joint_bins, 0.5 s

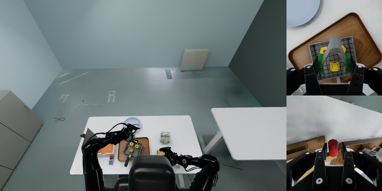R joints 59 -36 -7 101 -57 12 -24, 295 -84 48, 21 48 -85, -27 87 42, 35. L joints -95 23 14 -77 38 -44 30, 429 110 158, 22 -14 -97, -49 -87 2, 58. Camera -54 -2 1239, 69 1 -72, 0 -100 -2

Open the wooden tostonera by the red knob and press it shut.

132 128 122 128 130 124 130 105 126 104 155 156 123 132 107 154
